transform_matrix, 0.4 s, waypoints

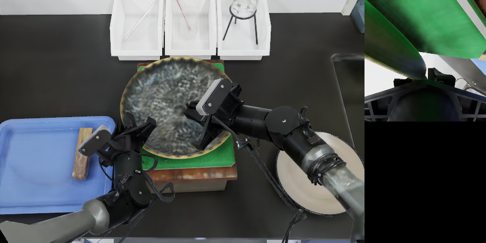R 383 -12 218, 47 73 -50, -85 52 -4, 5. L 380 142 175, 94 16 -31, -32 73 -60, 8. Camera -1 -1 869, 48 2 -88, 0 -100 -2
right matrix: -0.232 -0.851 0.471 0.383 -0.446 0.524 0.726 -0.012 -0.864 -0.042 -0.501 0.218; gripper: 0.005
left matrix: -0.126 -0.322 0.938 0.380 -0.666 0.729 0.161 0.142 -0.735 -0.605 -0.306 0.175; gripper: 0.008

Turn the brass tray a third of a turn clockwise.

right matrix: -0.232 -0.850 0.472 0.383 -0.446 0.524 0.725 -0.013 -0.864 -0.042 -0.501 0.218; gripper: 0.000
left matrix: -0.279 -0.107 0.954 0.417 -0.618 0.781 -0.093 0.153 -0.735 -0.616 -0.284 0.179; gripper: 0.000
